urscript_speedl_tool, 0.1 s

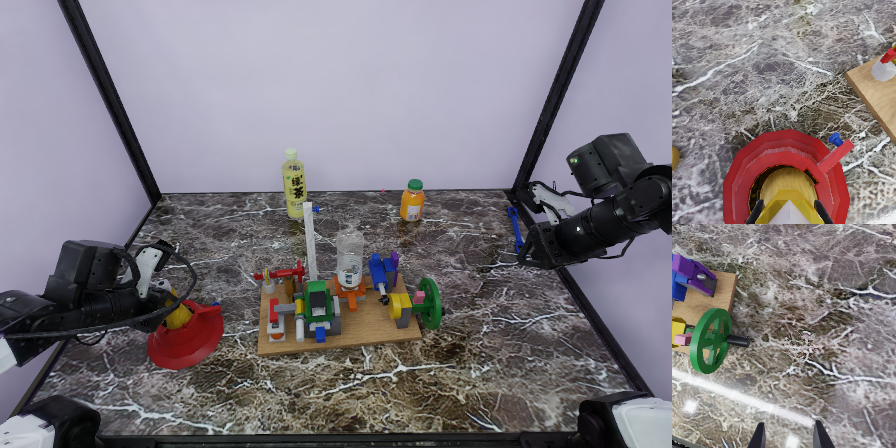R 324 430 408, -21 88 42, 96 10 28, 26. L -322 532 401, 23 72 66, 94 1 -34, 28. Camera 653, -1 65 76, 100 1 0

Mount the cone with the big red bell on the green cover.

speedl(in_tool([0.000, 0.000, 0.000, 0.00, 0.00, 0.00]), a=5) # right
rq_move(184) # right
speedl(in_tool([0.007, -0.005, -0.015, 0.48, -0.01, -0.49]), a=5) # left
rq_move(213) # left
